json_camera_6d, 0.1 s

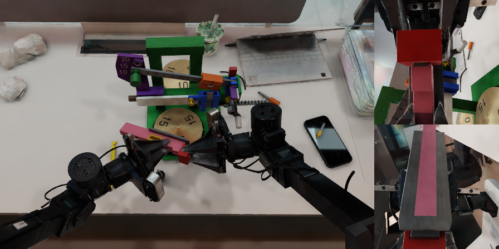R 0 66 692, -99 15 3, 13 69 71, 30. L -51 49 715, 83 -45 34, 9 71 70, 15. Camera 862, 1 -48 -88
{"right": {"position": [0.000, 0.066, 0.692], "rotation": [-0.083, -0.711, 0.699, 0.127, 0.688, 0.715], "gripper": 0.030}, "left": {"position": [-0.051, 0.049, 0.715], "rotation": [0.552, 0.549, -0.628, 0.094, 0.707, 0.701], "gripper": 0.015}}

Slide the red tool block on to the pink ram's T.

{"right": {"position": [-0.002, 0.067, 0.691], "rotation": [-0.054, -0.719, 0.693, 0.128, 0.684, 0.719], "gripper": 0.016}, "left": {"position": [-0.050, 0.049, 0.715], "rotation": [0.548, 0.551, -0.629, 0.095, 0.707, 0.701], "gripper": 0.000}}
